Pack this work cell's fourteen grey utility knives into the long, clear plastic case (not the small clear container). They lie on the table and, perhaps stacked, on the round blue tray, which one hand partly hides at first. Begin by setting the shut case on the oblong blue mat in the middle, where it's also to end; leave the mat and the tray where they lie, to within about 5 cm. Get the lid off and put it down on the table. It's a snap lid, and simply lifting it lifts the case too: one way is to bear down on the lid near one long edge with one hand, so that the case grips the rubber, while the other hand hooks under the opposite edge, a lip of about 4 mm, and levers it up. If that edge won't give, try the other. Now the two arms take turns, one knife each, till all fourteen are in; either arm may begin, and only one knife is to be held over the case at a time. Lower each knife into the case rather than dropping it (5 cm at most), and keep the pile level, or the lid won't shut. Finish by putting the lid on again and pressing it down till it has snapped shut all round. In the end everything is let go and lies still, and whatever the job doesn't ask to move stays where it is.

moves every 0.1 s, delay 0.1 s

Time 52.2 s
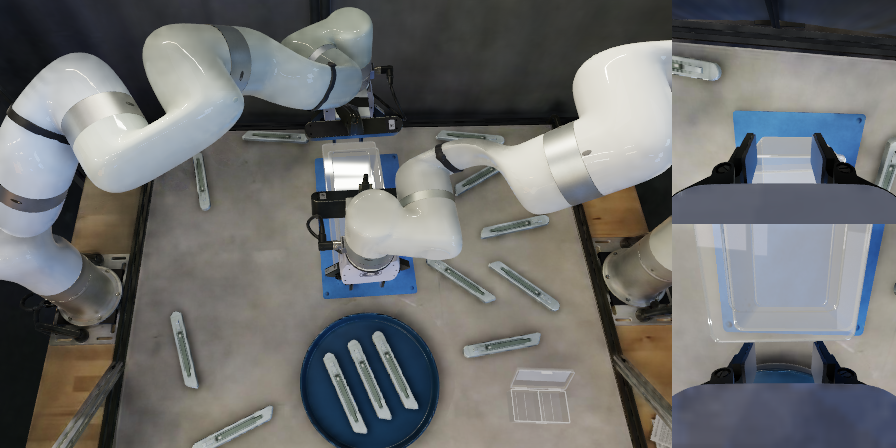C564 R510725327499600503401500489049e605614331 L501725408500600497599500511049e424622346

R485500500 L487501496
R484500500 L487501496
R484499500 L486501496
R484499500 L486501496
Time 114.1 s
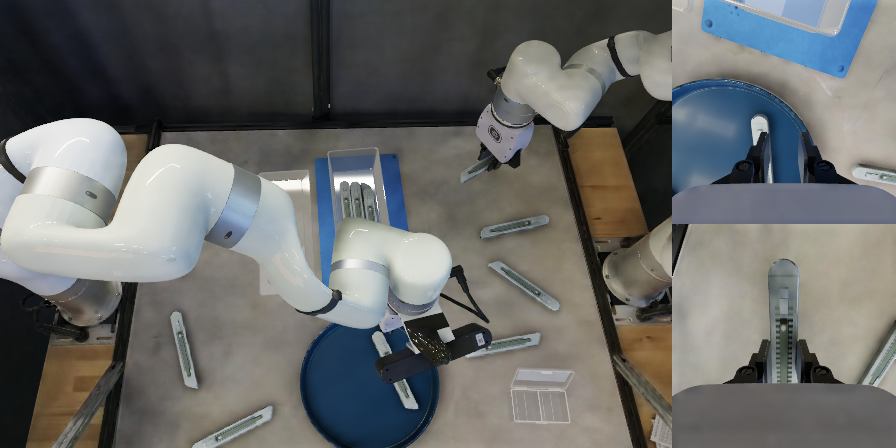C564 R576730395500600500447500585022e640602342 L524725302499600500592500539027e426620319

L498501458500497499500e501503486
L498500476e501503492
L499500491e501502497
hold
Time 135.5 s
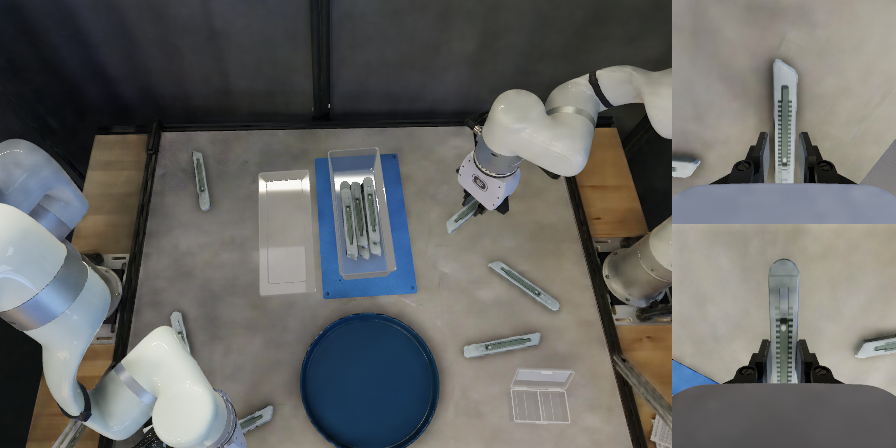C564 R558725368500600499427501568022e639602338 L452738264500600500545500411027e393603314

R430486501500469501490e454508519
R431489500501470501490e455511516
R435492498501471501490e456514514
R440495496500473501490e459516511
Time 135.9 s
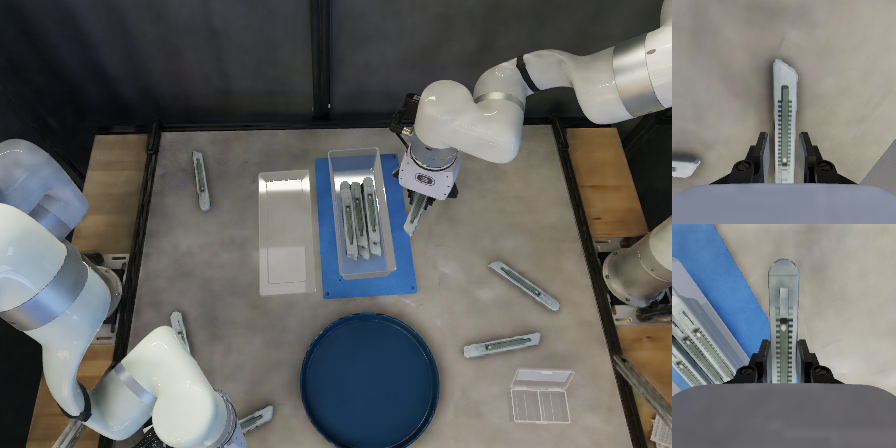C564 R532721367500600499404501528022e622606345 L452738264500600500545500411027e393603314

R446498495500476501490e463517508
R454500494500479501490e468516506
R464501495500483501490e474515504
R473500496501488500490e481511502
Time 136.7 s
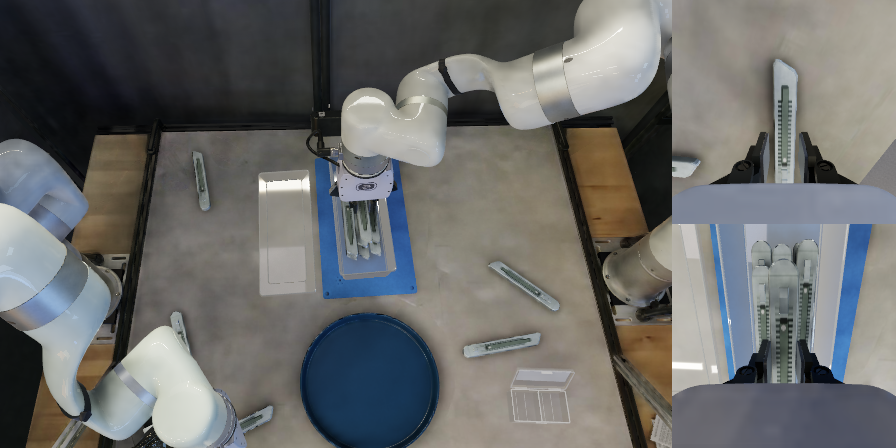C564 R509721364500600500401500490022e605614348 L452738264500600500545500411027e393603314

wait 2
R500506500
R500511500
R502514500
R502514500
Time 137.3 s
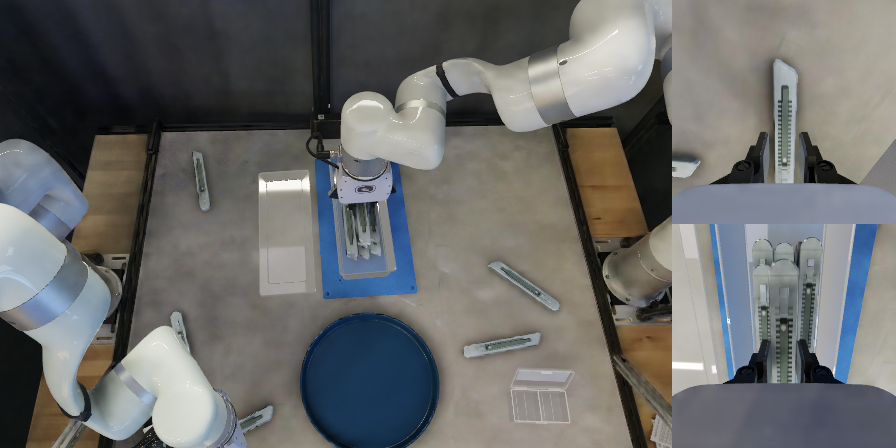C564 R509724364499600500401499490022e604615348 L452738264500600500545500411027e394604314

R501513500 L500506500500500500517
R501514500 L500512500500500500517
R501514500 L499515501500500500513
R502514500 L498515501
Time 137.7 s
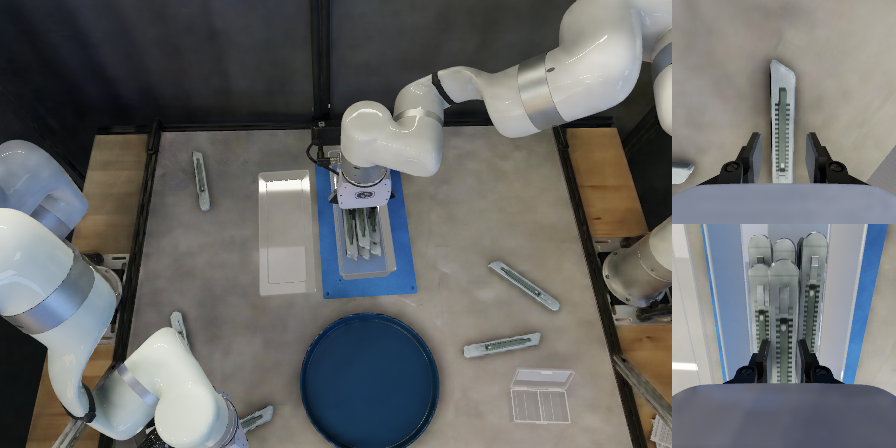C564 R509729364499600500401499490022e602616349 L453741264501600500545500411042e395604313

R501513501500501499490 L498510502500500501460
R501513500 L498504502500500501460
R500508500 L500501500500500500467
R501502500500500500514 L500501500500500500479
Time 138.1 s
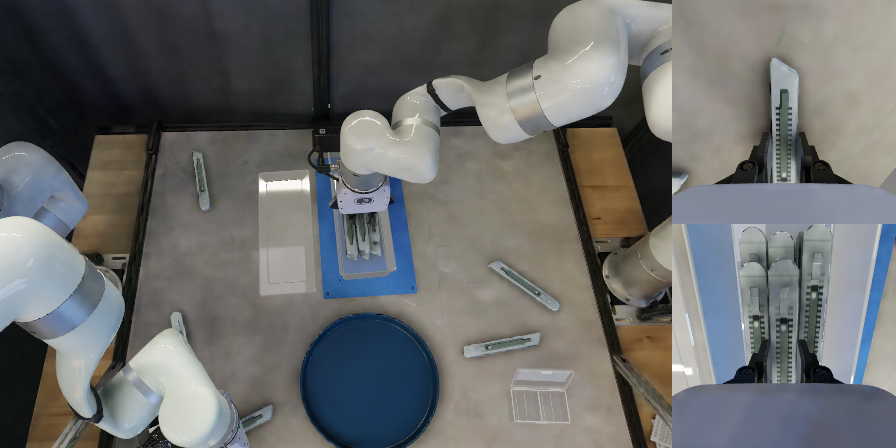C564 R509734364500600500400500491022e600618349 L452744264500600500545500411022e398605312

R501500501500500500505 L500500500500500500479
L499500500501500500479
hold
R500495500 L500495500
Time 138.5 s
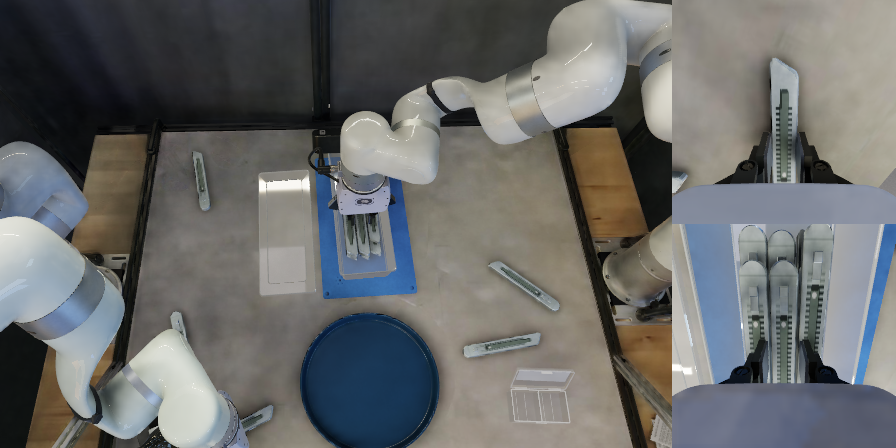C564 R509734364500600500400500490027e600618349 L452744264500600500545500411022e397605312

R500490500 L500490501
R499486500 L501486499
R499486500 L501486499
R499486500 L501486499
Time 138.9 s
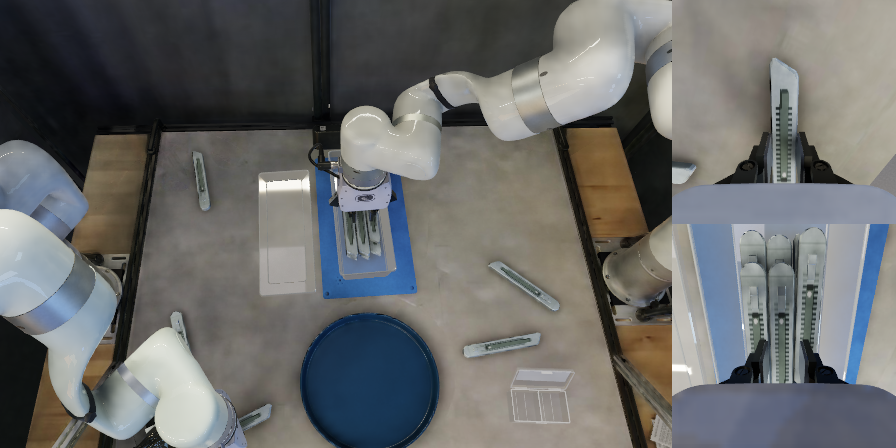C564 R510730364501600500400500491027e601617349 L452740264500600501545501411022e395604313

R499486500 L501486499
R499486500 L502486499
R499486499 L502486499
R499492499 L501491499
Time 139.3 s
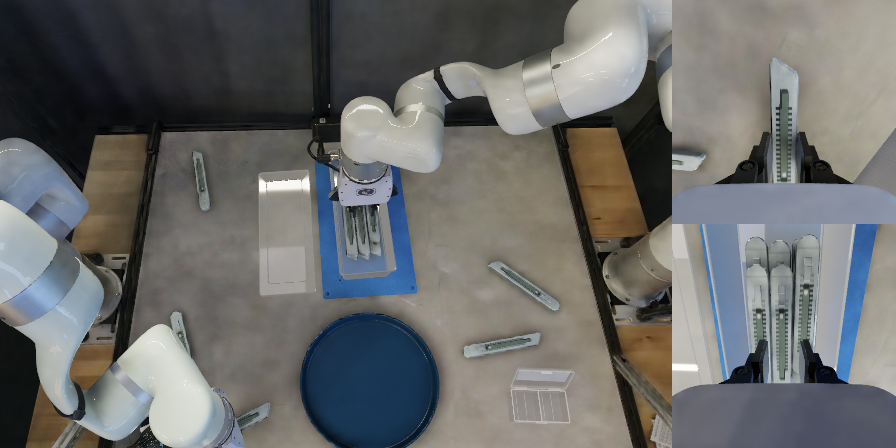C564 R510724364501600500400501491027e603615349 L452734264500600501545501411022e391603315

R499497500 L501496499
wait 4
R501500498e502499499
R506498494500498500500e506495497
R513496488501495501500e513491493
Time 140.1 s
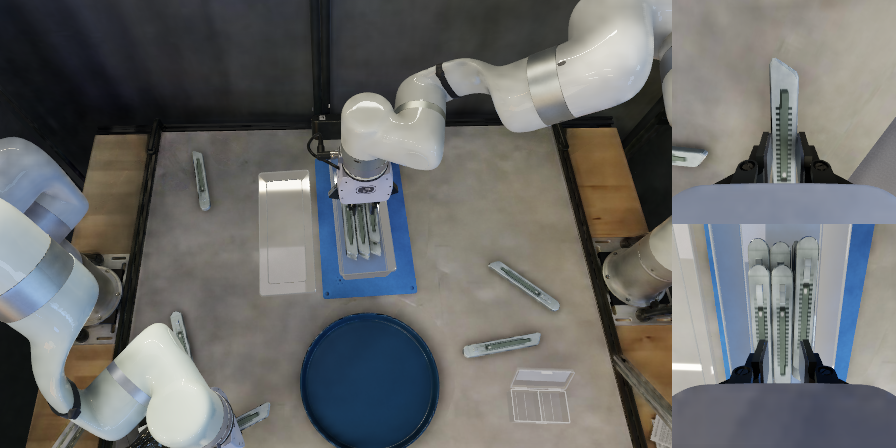C564 R510723364500600500401500490027e605614348 L452733264500600500545500411022e390602316

R520494482502492501500e520487489
R529495477502490500500e525485487
R535495476502490500500e531483486
R543496474503488500500e537483486
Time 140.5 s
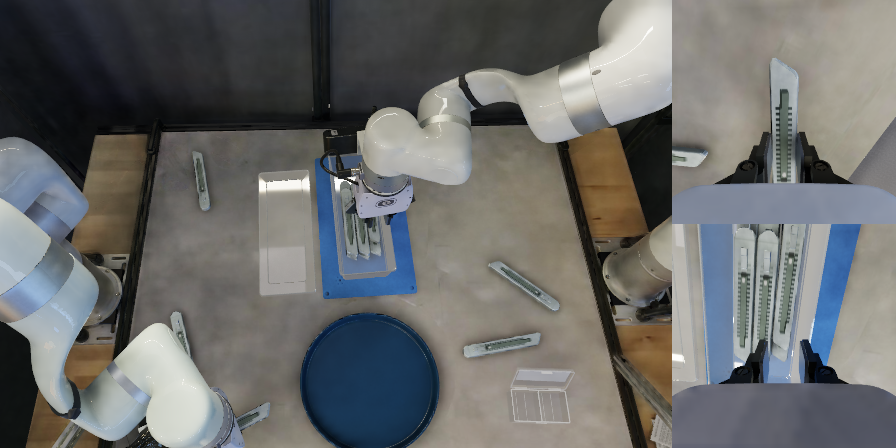C564 R520721355498600502403499476027e616608343 L452733264500600501545500411022e390602316

R549498473503487500500e543484486
R554502472502486500500e546486487
R558505475502485500500e550489489
R562509479503486500500e552493492
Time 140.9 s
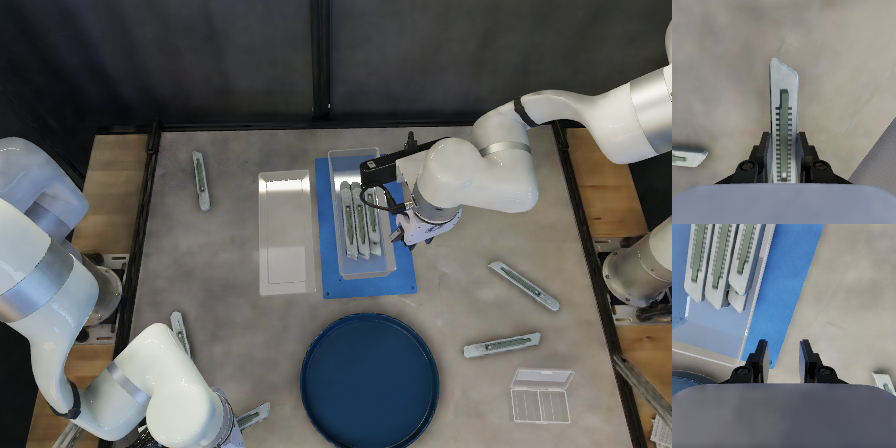C564 R541720344496600505410499456027e634603338 L452733264500600501545500411022e390602316

R563512480503485500500e553497494
R563516481502485500500e553501497
R561519485501486500500e551504500
R559521489501487500500e548507503
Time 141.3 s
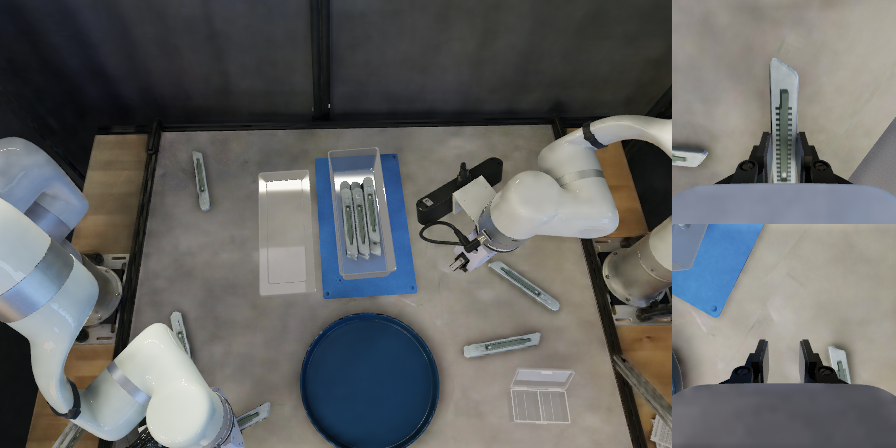C564 R565725336493599507422499437027e655603337 L452733264500600501545500411022e390602316

R555522492501488500500e544510505
R549522493501489500500e539511506
R542521495501491500500e532511506
R533518497500493500500e525510505
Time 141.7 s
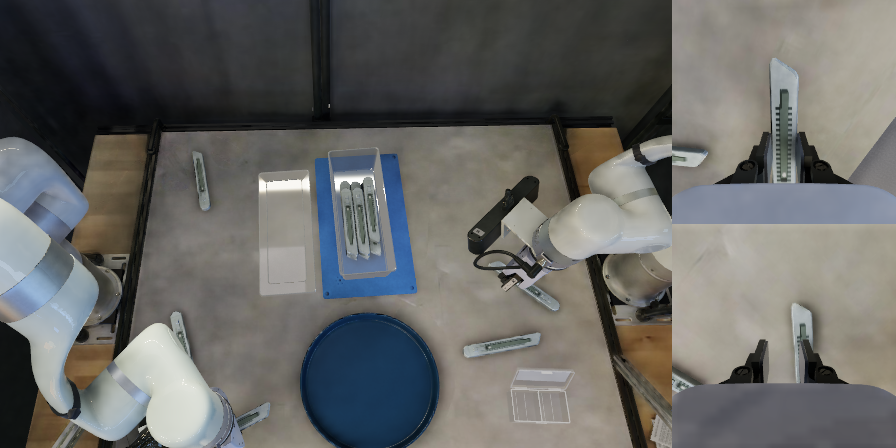C564 R584734333491599508433500425027e671606338 L452733264500600501545500411022e390602316

R524513498500495499500e518508504
R514508499500497500500e511505503
R506503499e505502502
R502501500
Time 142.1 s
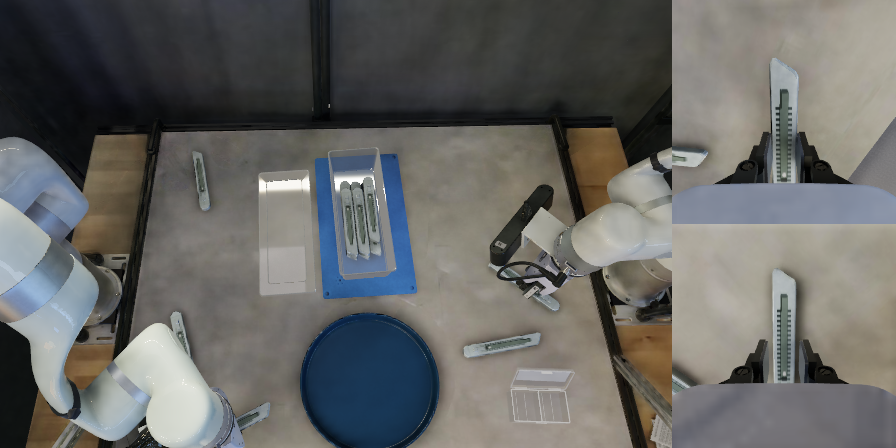C564 R591737333490599507437500422027e676609340 L452733264500600501545500411022e390602316

hold
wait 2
L506499504500498500490e502500500
L524496514500491501490e509502500
L548492530501482503490e518504501
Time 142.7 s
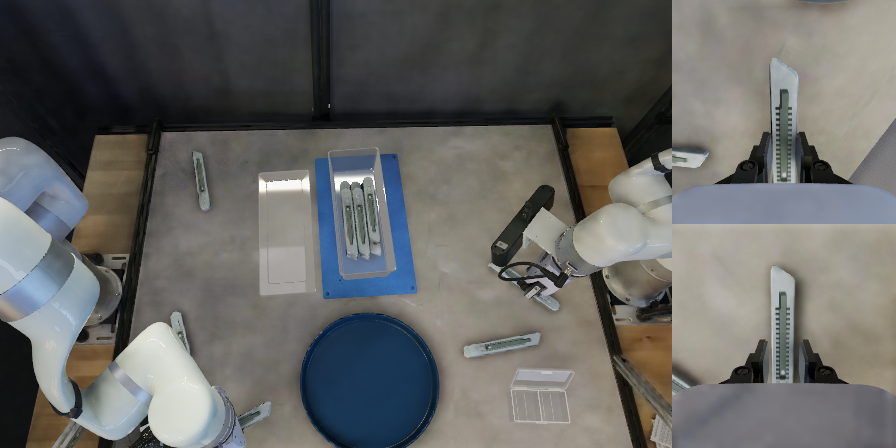C564 R591737333490599507437499422027e677609340 L456733266499600501549501413022e392603316

L569488549501474503490e527507503
L582484571501469503490e533509507
L582482594502465504490e536512513
L577481615503462504490e538514520
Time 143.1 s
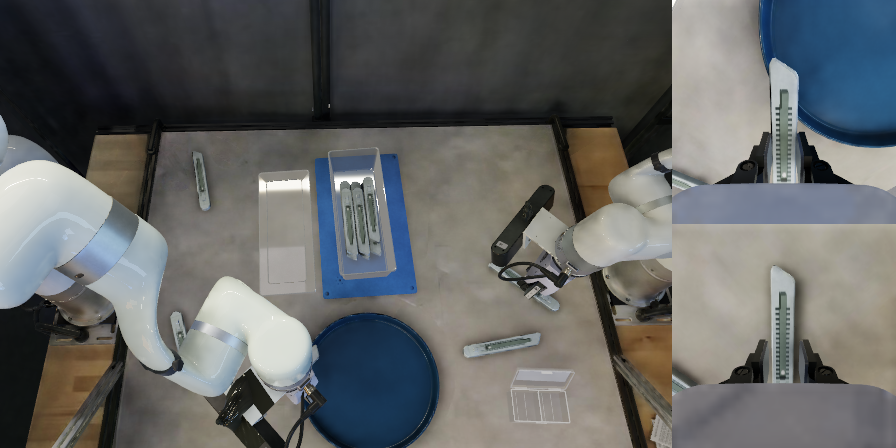C564 R591737333490599507437499422027e677609340 L485727294492600502581508441022e403606320

L562481629503462504490e536516526
L544481634503464504490e531516530
L525482629503467504490e525516532
L510484612503472503490e519515530
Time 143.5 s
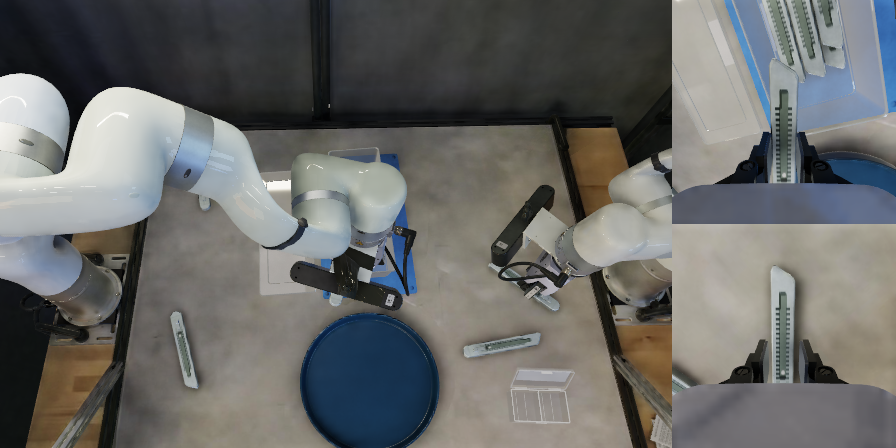C564 R591737333490599507437499422027e677609340 L501720340484599500597516484022e414611328

L501488587502479502490e512511524
L498493551501488501490e507507515
L499497520501495501490e503503506
L501500503
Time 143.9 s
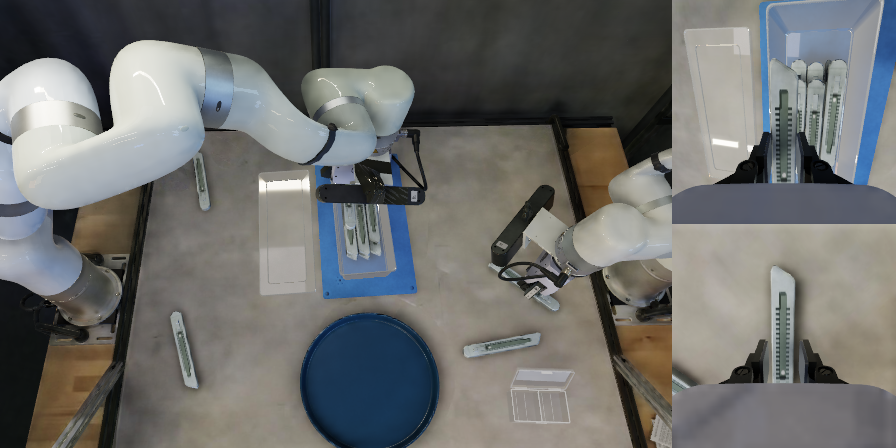C564 R591737333490599507437499422027e677609340 L501716371481598499598519510022e419615337

hold
hold
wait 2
L499506500
L500512500
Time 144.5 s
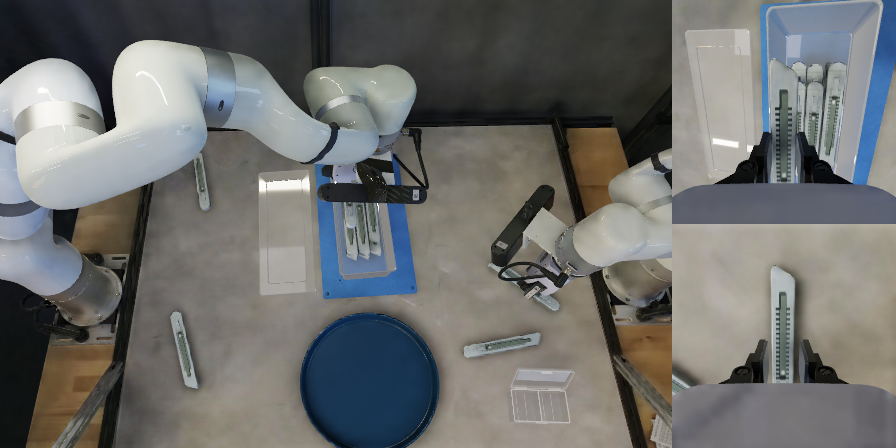C564 R591737333490599507437499422027e677609340 L502716371481598499598519510022e419616337

L499516499
L499516499
L498515499
L499515500
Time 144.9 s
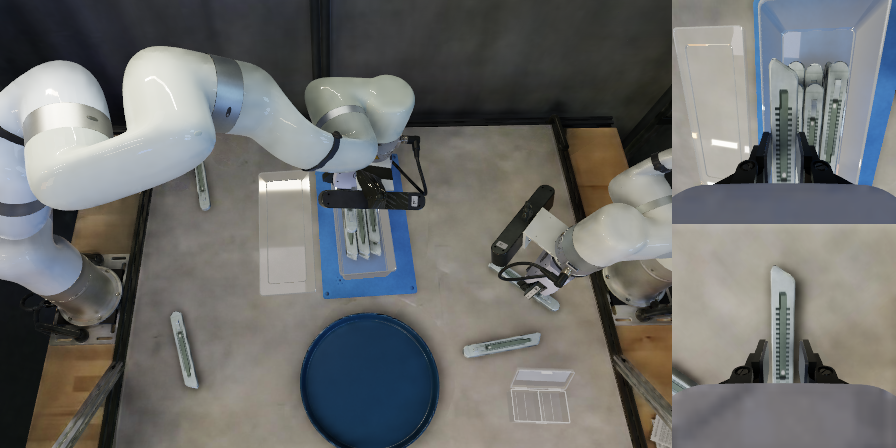C564 R591737333490599507437499422027e677609340 L502722371481598499598519510022e421617338

L499515500
L499515500
R500506500498500497517 L498515499
R500512500496500494517 L499515499
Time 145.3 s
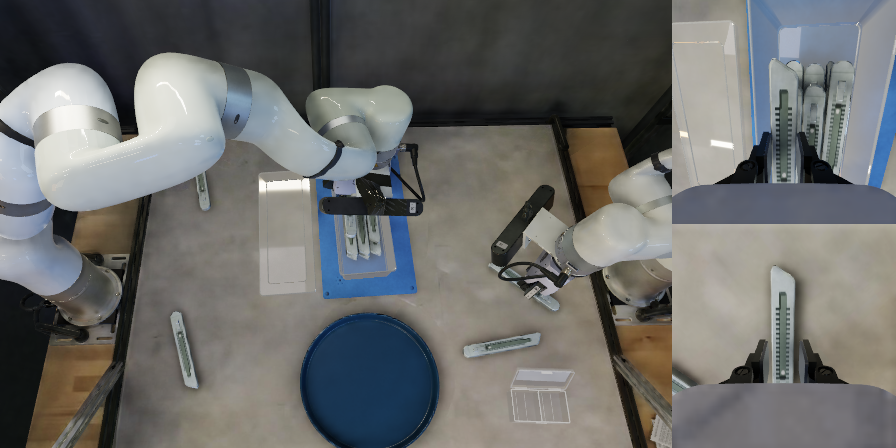C564 R591738333491599506438499422031e674608340 L502728371481598499598519510022e423618338

R501509500497501495513 L499510500
R501507500497501496500 L499509500
R500509500496500496500 L499510500
R501509500497500496500 L498510499
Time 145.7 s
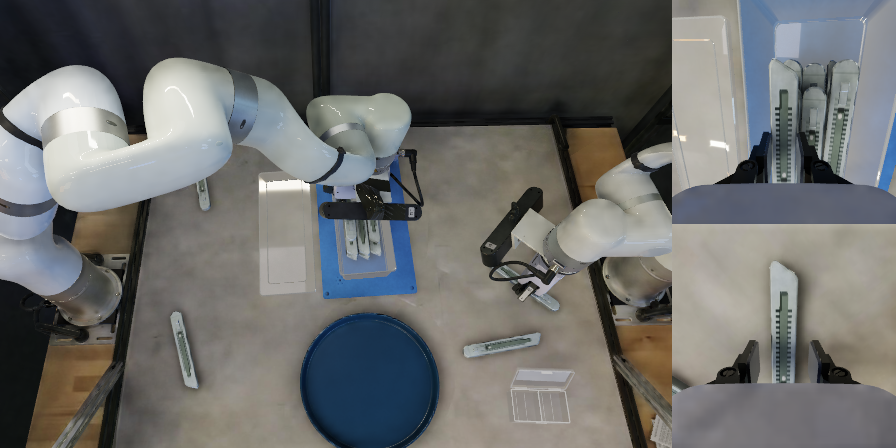C564 R591742333498600501438499422043e664604340 L502732371481598499598519510022e424620339

R501504500499500498460 L499505500499500500514
R500501500500500500460 L501501500499500500505
R500500500500500500468
R500500500500500499479
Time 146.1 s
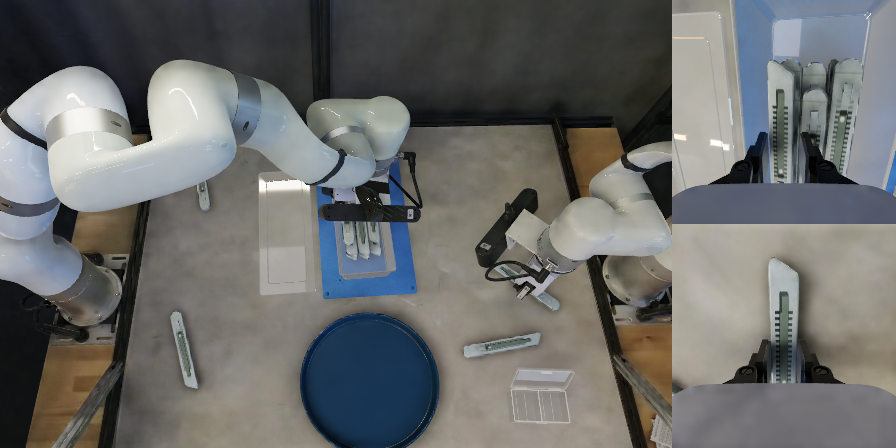C564 R591743333500600500438500422022e660603340 L502733371481598498598519510028e425620339

R500500500500500500479 L500496500
R500500500500500500479 L501493500
L502492501
R500495500 L501491501
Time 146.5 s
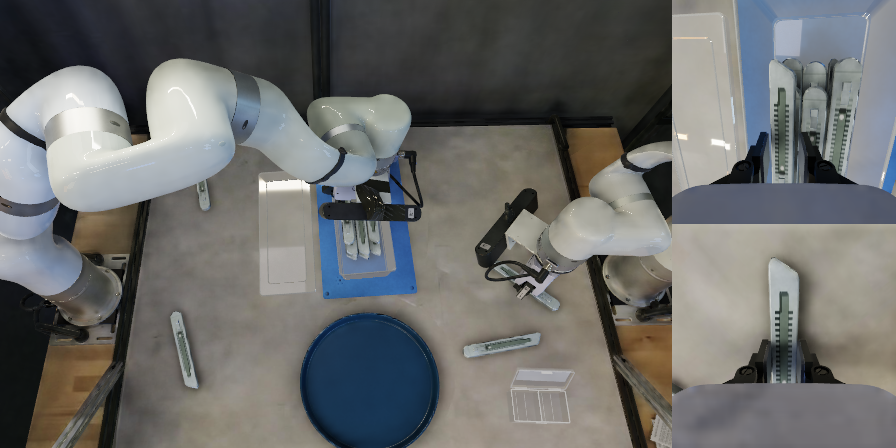C564 R591743333500600500438500422022e661603340 L502732371481598498598520510027e424620339

R500490500 L501490500
R498487500 L502488500
R498487500 L502488501
R497487499 L502488501
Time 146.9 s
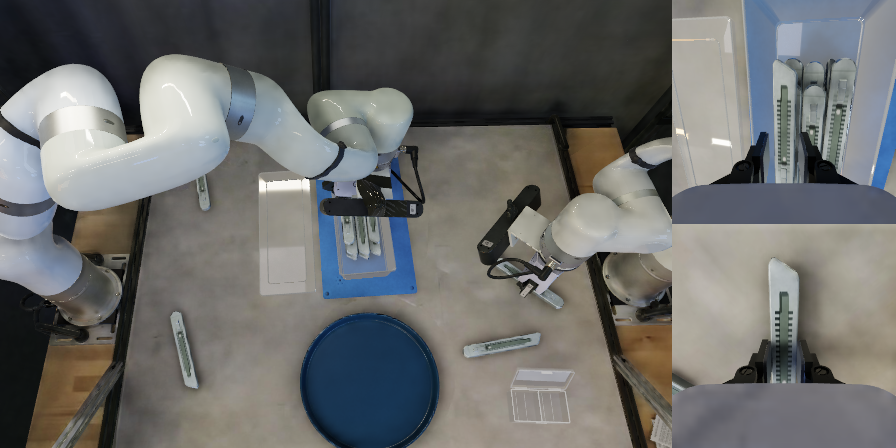C564 R592740333501600500438501422022e666605341 L502728371481598498598520510027e423619339

R498487499 L501488501
R498492500 L501493501
R498497500 L501497501
hold
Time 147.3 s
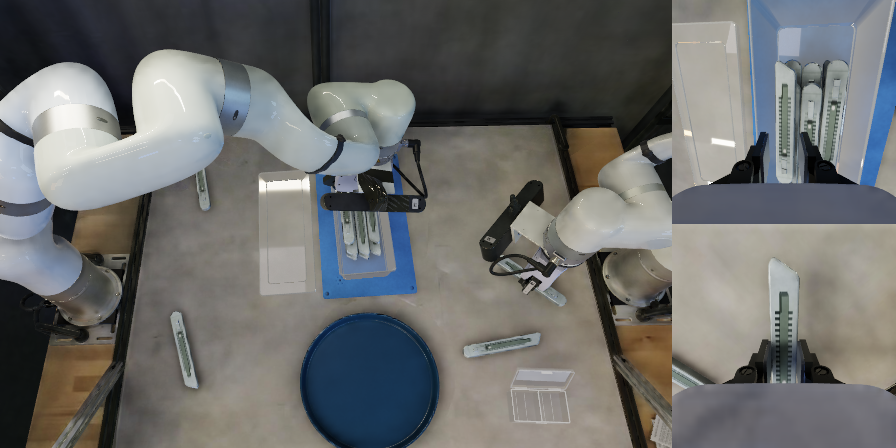C564 R591736333500600500438500422022e673607342 L503724371481598498598519510027e422618338

hold
L500500497e498498498
L498499487500500499500e495495495
L496498473500499498500e490490491
L492497459500498498500e485487487
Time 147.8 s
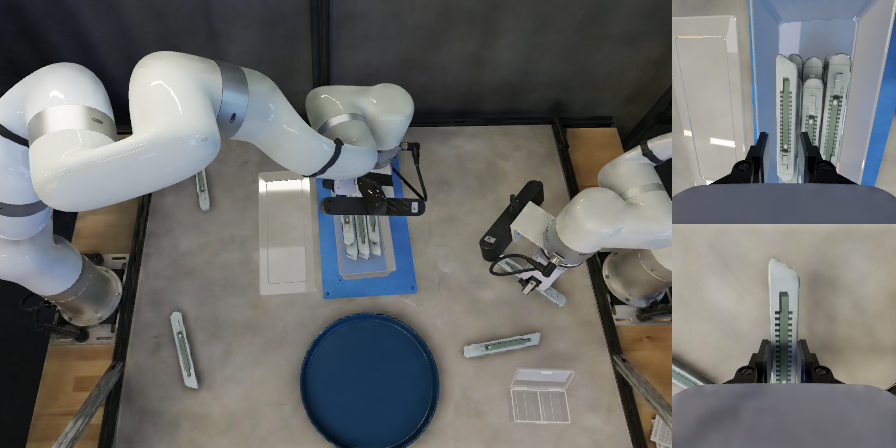C564 R591736333500600500438500422022e673607342 L502724366482598498598518511027e420616336

L487496448499498498500e480484484
L481496440499499498500e475482483
L473497435499498498500e469481483
L465499430499498498500e464481483
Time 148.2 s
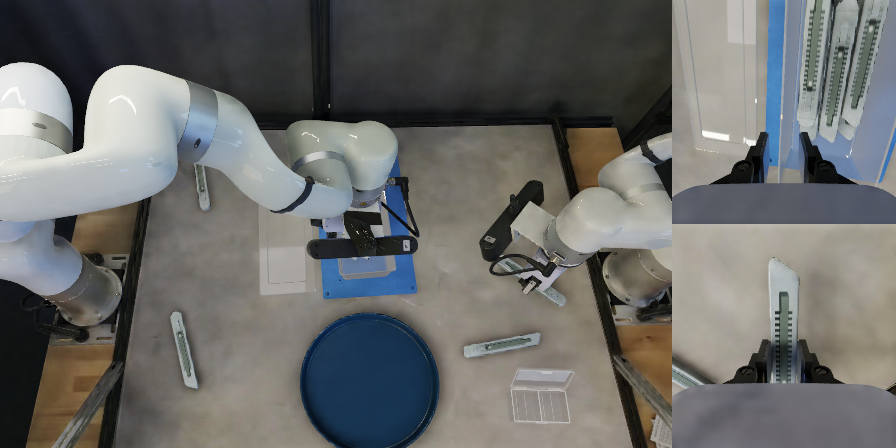C564 R591736333500600500438500422022e673607342 L497722346486599497598514515027e412610331

L456500430500498498500e459482484
L448502433500498498500e455484487
L441505438500498498500e452486491
L435509447500497499500e451490495
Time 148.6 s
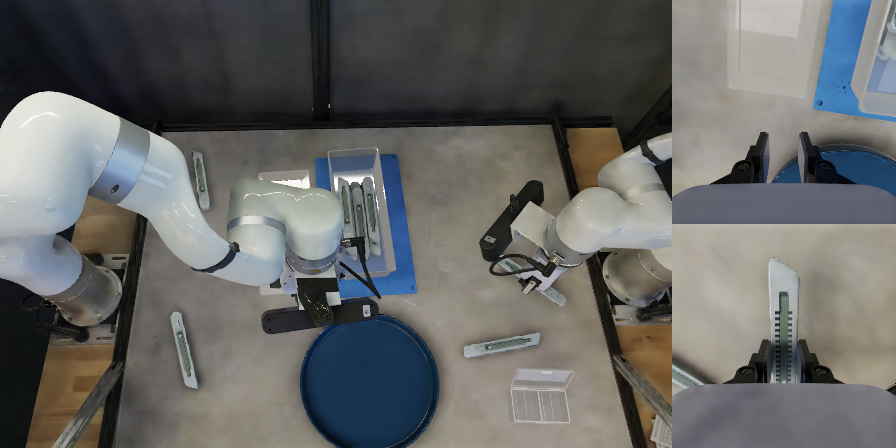C564 R591736333500600500438500422022e673607342 L480723318490599496597510521027e395603325

L432512456501497499500e450493500
L431514466502497498500e451496503
L433516475502498498500e452499507
L437518486502497498500e456502510
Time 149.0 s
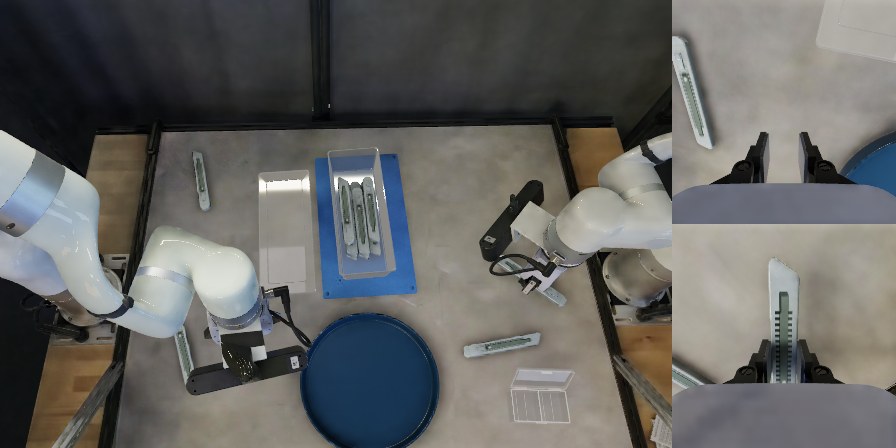C564 R591736333500600500438500422022e673607342 L450728300494600497596506528027e374601325

L443518493502497498500e460504513
L449518499502497498500e464506514
L458516503502498497500e470507513
L467514506501498498500e476506512
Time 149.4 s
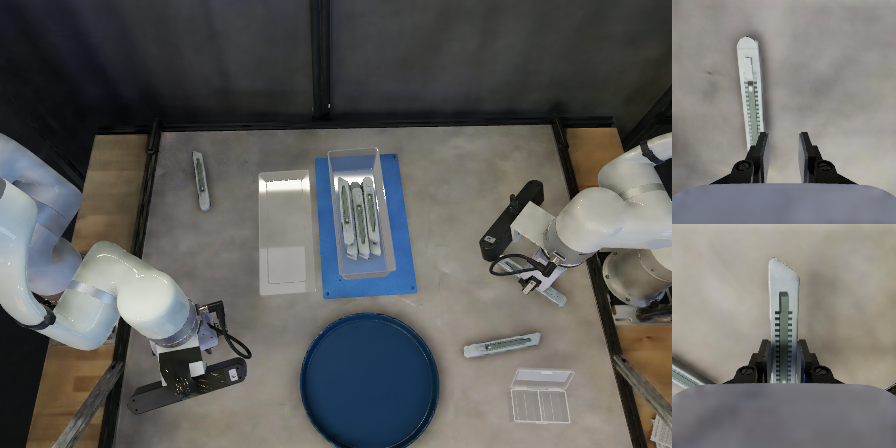C564 R591736333500600500438500422022e673607342 L432734298498600499594502533027e361602329

L477511506501499499500e483505509
L487506504e491503505
L495502501e495502503
hold
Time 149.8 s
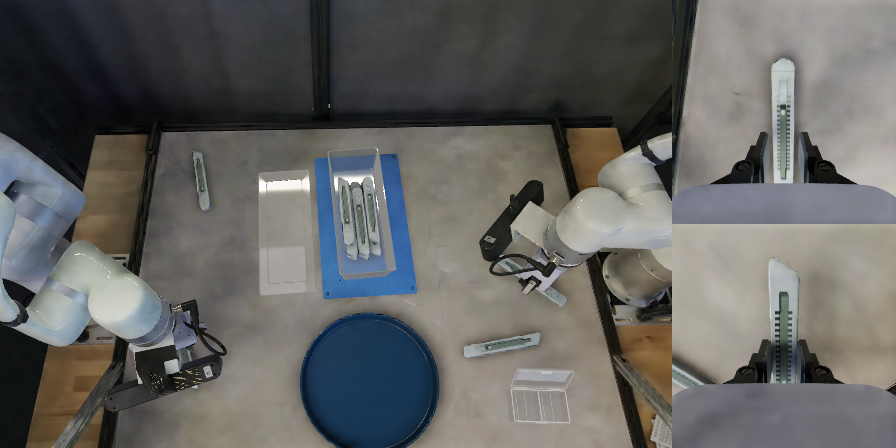C564 R591736333500600500438500422022e673607342 L424738300499600500594500534027e355604332

hold
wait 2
R498499500e498499500
R492495502500503500490e493497499
R484491504500505499490e486495497
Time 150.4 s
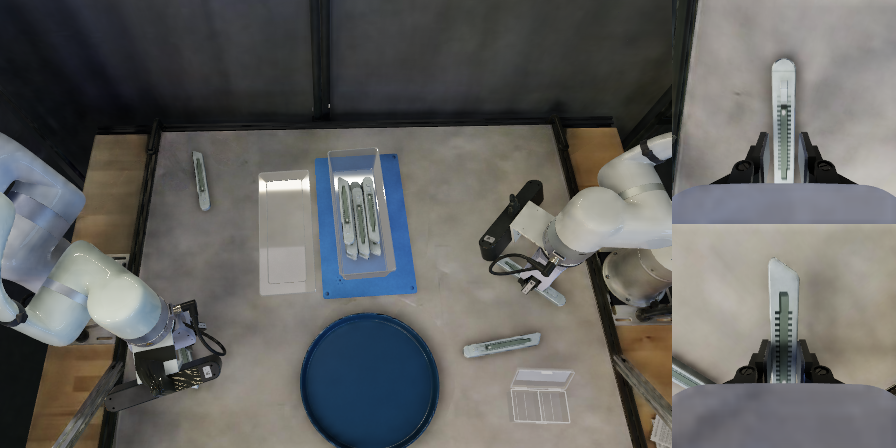C564 R590735333500600500437500422022e671607342 L424738300499600500594500534027e355604332

R475487506500507499490e478492496
R467484508501509498490e471491495
R460481511501510498490e466491495
R454480513501511498490e461492495
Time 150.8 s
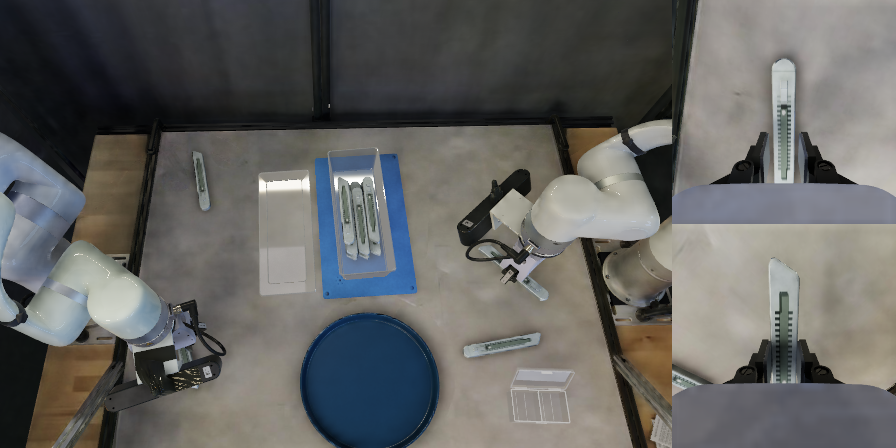C564 R580730336504600500429503430022e662604340 L424738300499600500594500534027e355604332

R450480515502513498490e457494496
R447481517502514498490e454496497
R445483520502514498490e451499498
R444486522502514498490e449503499
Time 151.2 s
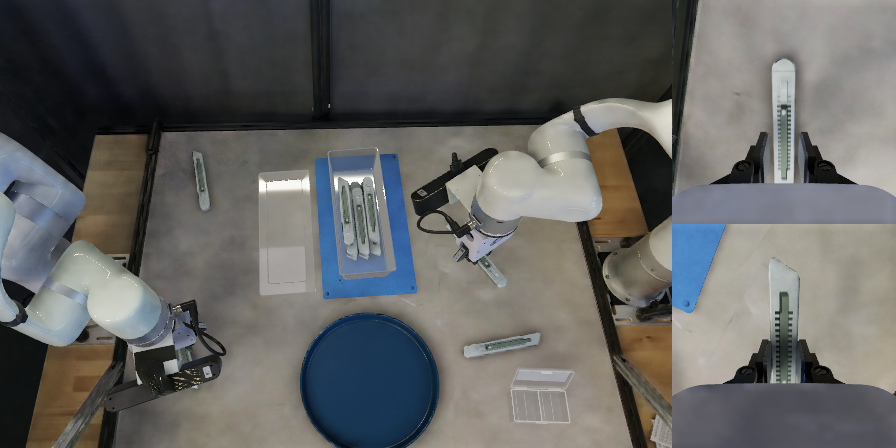C564 R561722342508600502417508445022e645602339 L424738300499600500594500534027e355604332

R444489523501514498490e449507501
R446492523501514498490e449510502
R449495524502513498490e451513504
R453498524502513498490e454516505
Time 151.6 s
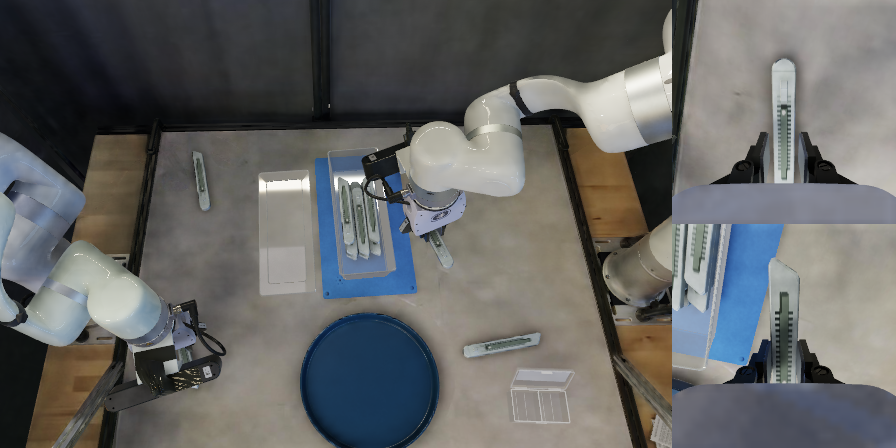C564 R539719351513599501407512465022e624605339 L424738300499600500594500534027e355604332

R457501522502512498490e457518506
R461503521502510498490e461519506
R467504519502509498490e467519506
R473504516501508499490e473517505
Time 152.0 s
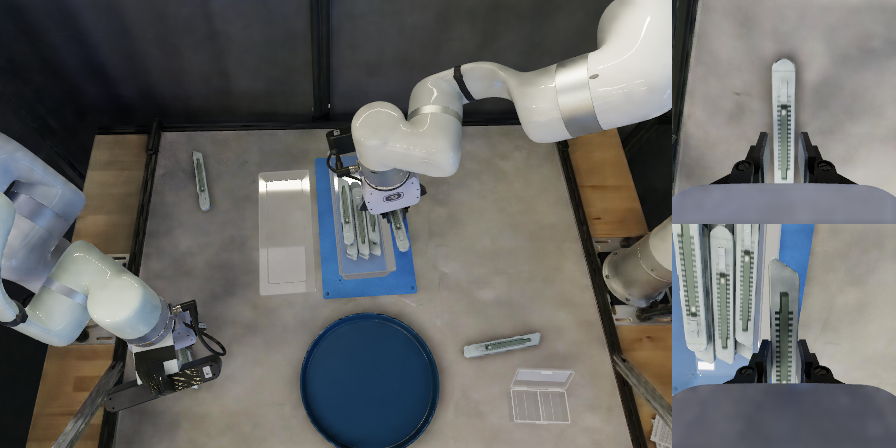C564 R523719360517599502403517481022e608612341 L424738300499600500594500534027e355604332

R478504513501506499490e479515505
R485503510501505499490e484512504
R491502505e491507502
R496501502e496503501
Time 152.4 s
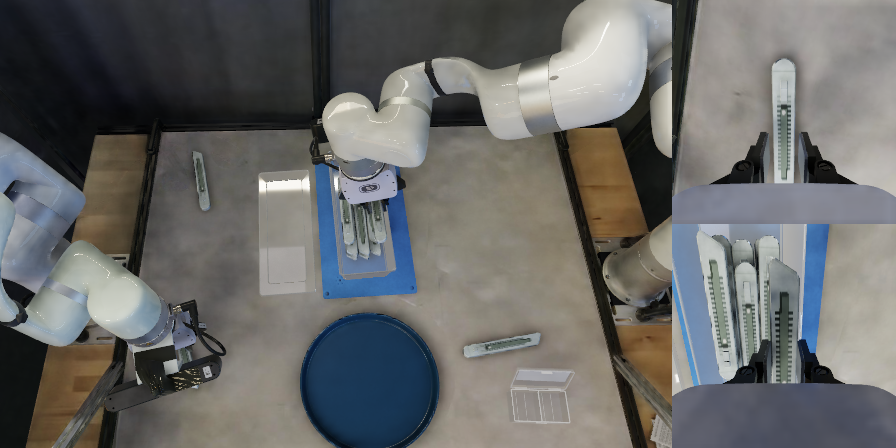C564 R516721365519598501402519490022e600617343 L424738300499600500594500534027e355604332

hold
hold
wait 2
R500506500
R500512500
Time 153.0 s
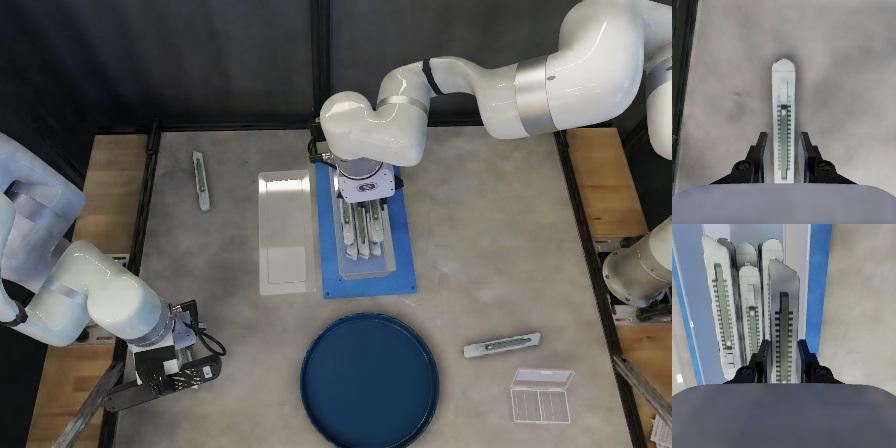C564 R515721365518598501402518490022e599618343 L424738300499600500594500534027e355604332

R501515499
R501516499
R501515500 L500506500500499499518
R502515500 L500512500500499499518
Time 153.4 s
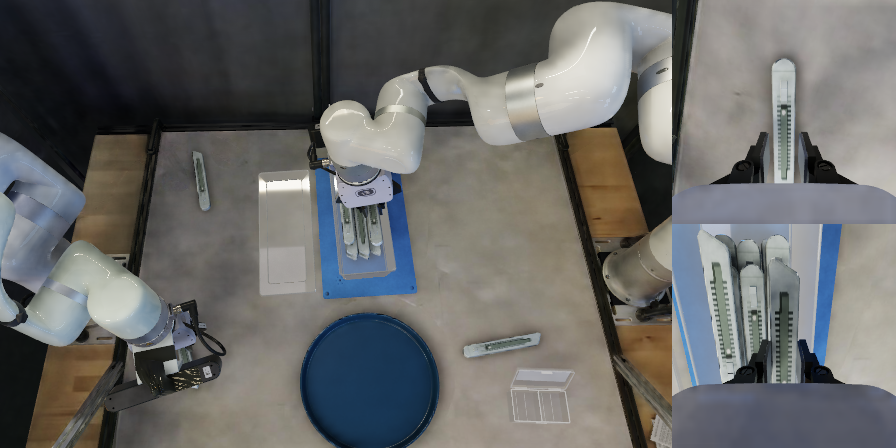C564 R515727365518598502402518490022e597619343 L425738299501600500594499535031e356603332

R501509500 L496510502500500501513
R501509499 L497509502
R500510499 L500510500
R501510499 L498509501
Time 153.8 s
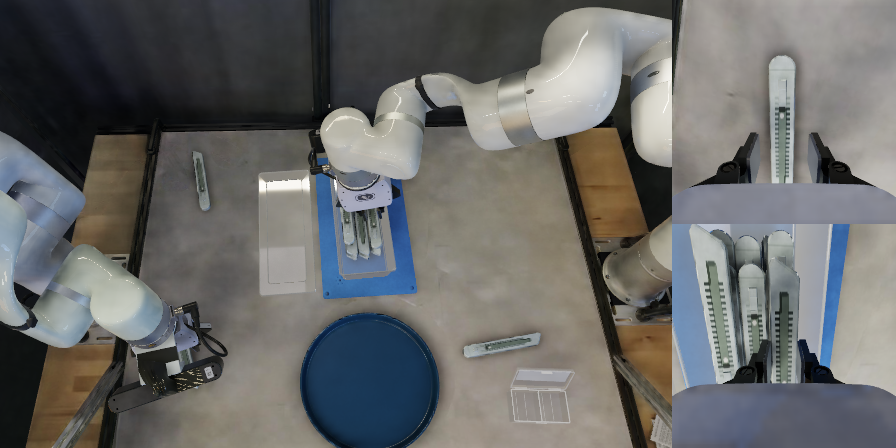C564 R515731365518598502402518490022e596620343 L425743299501600500594499535044e361602330

R501505500500500499514 L498505501501500501460
R500501500500500500505 L499501501501500501460
L500500500500500500467
L501500500500500500479
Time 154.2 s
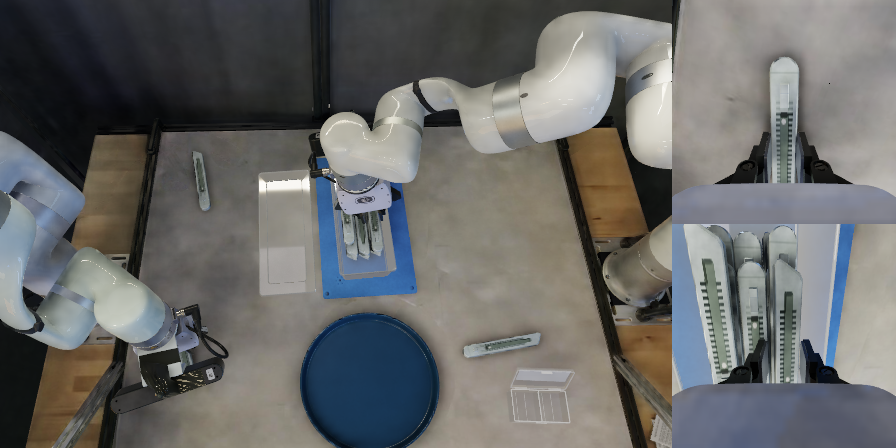C564 R515733365519598502402519490028e595621344 L424744300500600500594500535022e365601328

R500496500 L500500500500500500479
R500493500 L500500500500500500479
R499493500
R499492500 L500495500
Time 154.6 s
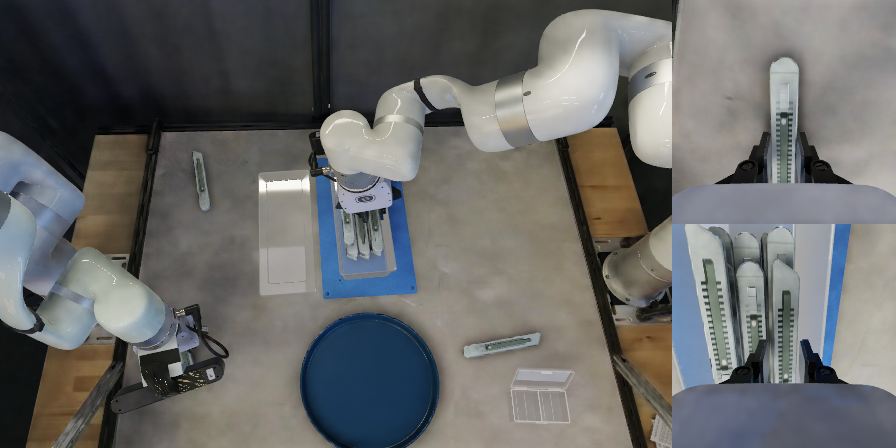C564 R515731365519598501402519490027e596620343 L424744300500600500594500535022e363602329

R499489500 L500490500
R498487500 L502487499
R498488500 L503486499
R498489500 L503486499
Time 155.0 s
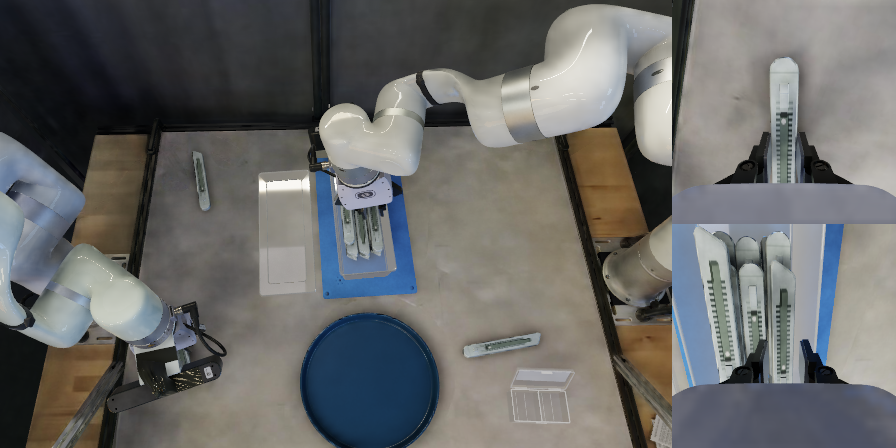C564 R515726365519598501402519490027e597619343 L423740300499600501594501535022e357603331

R498489500 L503487499
R498493500 L502492499
R499497500 L502497499
hold
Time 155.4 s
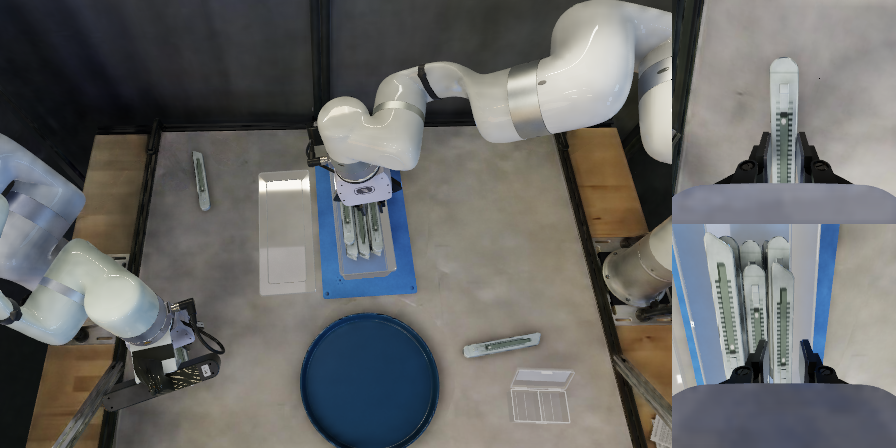C564 R514724365519598501402519490027e598619343 L424736300500600501594500535022e352605333

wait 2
R501500497500499500500e500500499
R503500489498495500500e503497497
R506499478496488500500e506495495
R511499468495483500500e510492493
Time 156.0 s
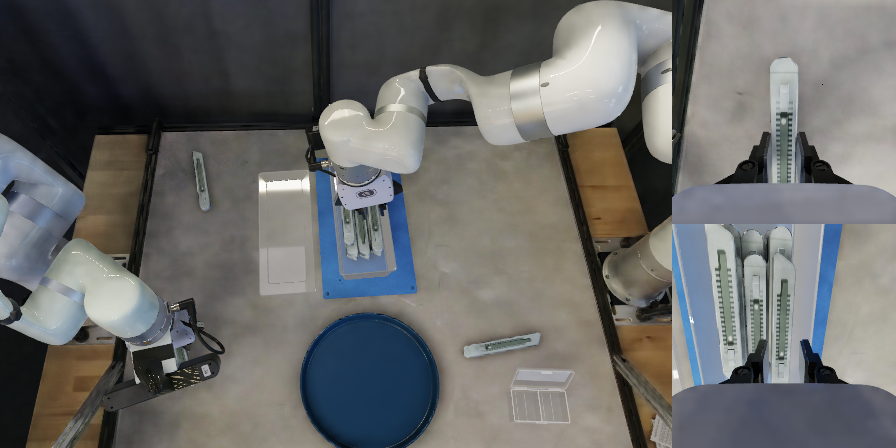C564 R516723361518598500404518481027e600617342 L424736300500600501594500535022e352605333

R515499458493479499500e513490490
R520500452492475499500e516489489
R525500448492473500500e520487489
R531500445491470500500e523486489
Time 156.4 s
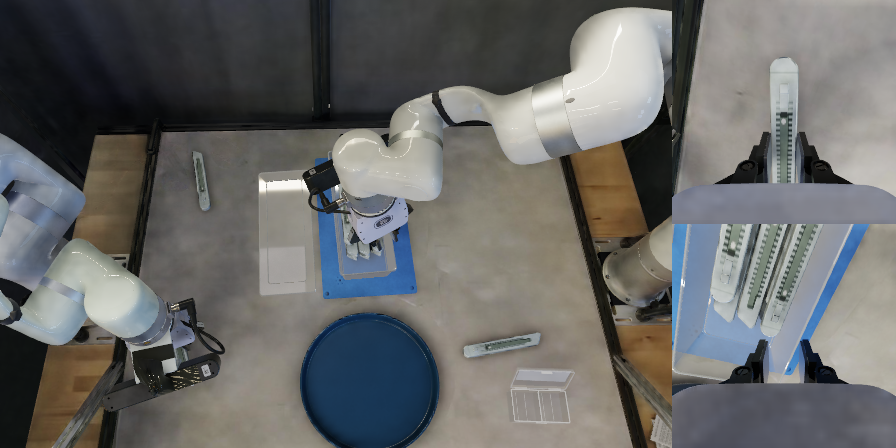C564 R523723342519598496417514446027e606613338 L424736300500600501594500535022e352605333

R536501445491468499500e524487490
R540502447491468499500e525487491
R543502450491468500500e527488492
R545502455491468500500e528489494
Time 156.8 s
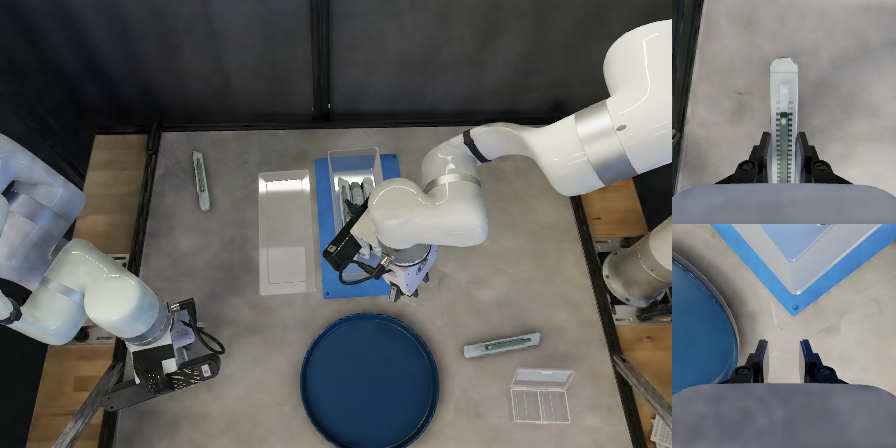C564 R536723323521597493448505415027e615608335 L424736300500600501594500535022e352605333

R546503461492469500500e527490496
R544505467493472500500e525492498
R542505472494475500500e522494499
R537504478495478500500e520495500
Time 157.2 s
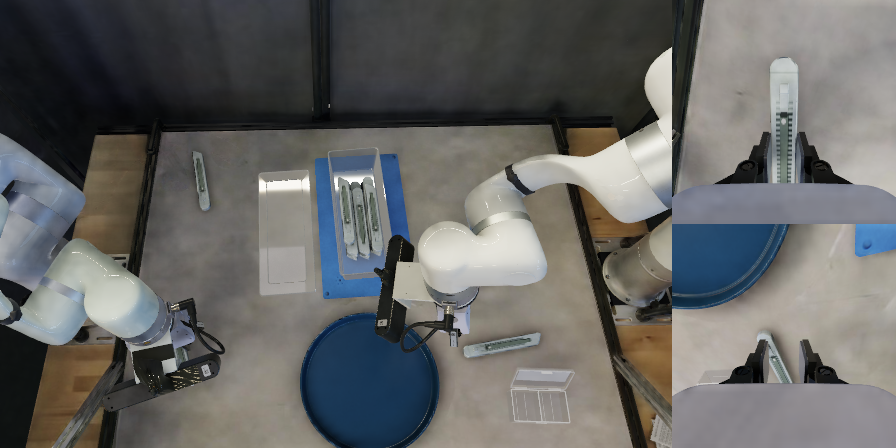C564 R555724306524597492495493400027e626604333 L424736300500600501594500535022e352605333

R531503484496482500500e516496500
R523503490497487500500e511498500
R514503494498493499500e506499500
R505501498e501500500
